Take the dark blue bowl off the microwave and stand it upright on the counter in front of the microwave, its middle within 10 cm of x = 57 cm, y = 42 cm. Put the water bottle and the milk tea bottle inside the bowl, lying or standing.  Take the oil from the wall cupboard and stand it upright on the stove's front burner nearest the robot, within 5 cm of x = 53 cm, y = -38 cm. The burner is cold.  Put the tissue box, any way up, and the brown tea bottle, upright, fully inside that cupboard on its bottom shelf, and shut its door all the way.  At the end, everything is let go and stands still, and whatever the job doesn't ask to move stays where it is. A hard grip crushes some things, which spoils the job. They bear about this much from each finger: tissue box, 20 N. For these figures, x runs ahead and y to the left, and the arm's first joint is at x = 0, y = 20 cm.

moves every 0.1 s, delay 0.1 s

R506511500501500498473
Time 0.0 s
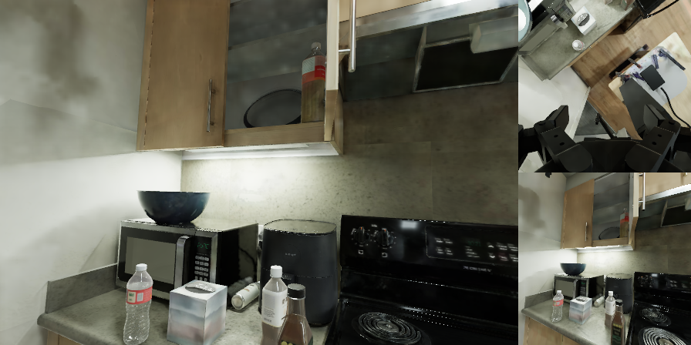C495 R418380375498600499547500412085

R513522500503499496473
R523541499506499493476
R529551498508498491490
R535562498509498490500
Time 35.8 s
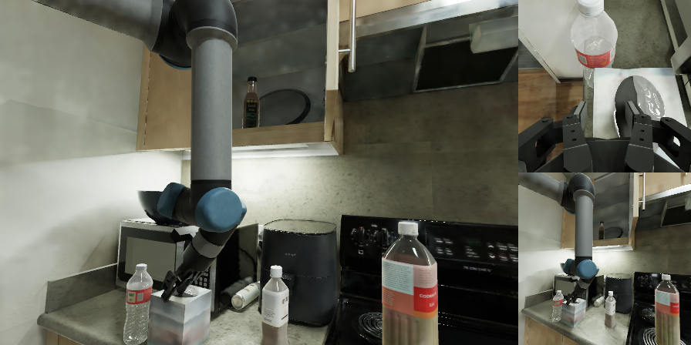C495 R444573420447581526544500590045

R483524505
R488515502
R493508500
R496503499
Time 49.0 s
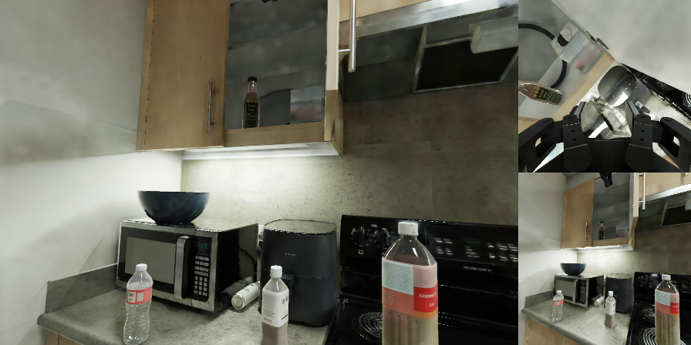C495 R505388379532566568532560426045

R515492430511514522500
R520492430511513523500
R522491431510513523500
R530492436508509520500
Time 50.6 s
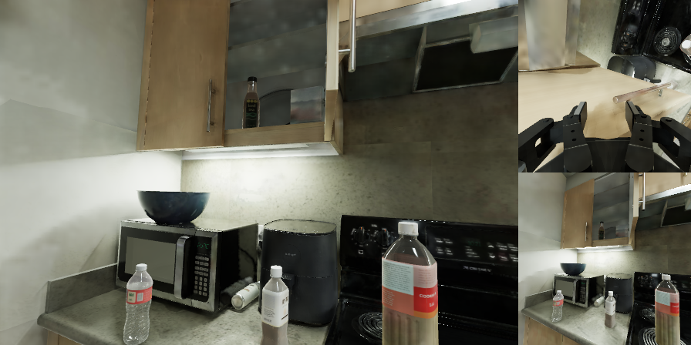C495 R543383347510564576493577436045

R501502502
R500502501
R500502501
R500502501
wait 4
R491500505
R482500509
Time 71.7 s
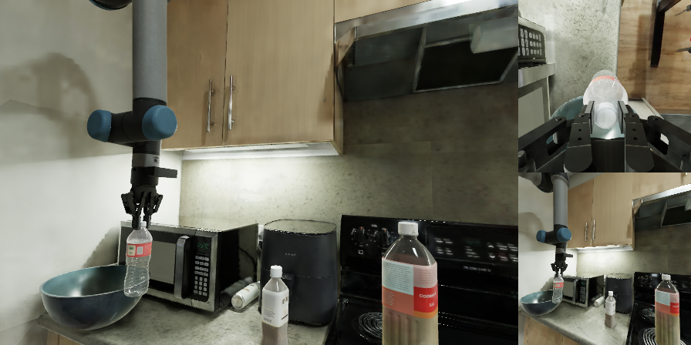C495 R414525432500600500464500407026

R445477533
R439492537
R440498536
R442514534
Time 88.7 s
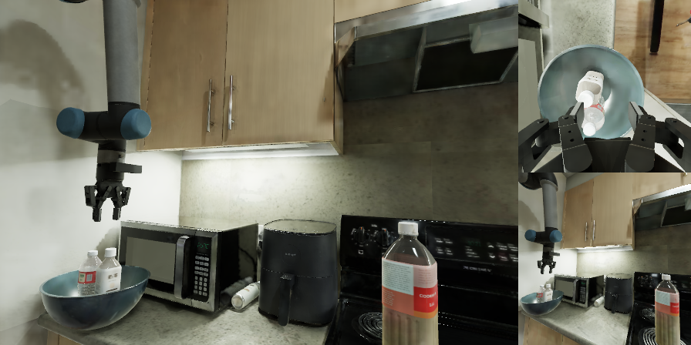C495 R387526438500600500463500407051

hold
hold
hold
hold
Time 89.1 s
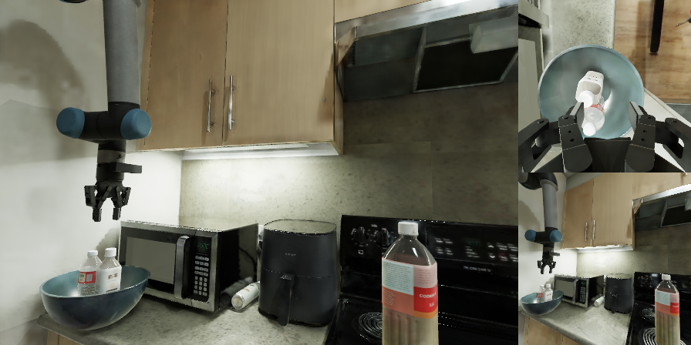C495 R387526438500600500463500407051

done
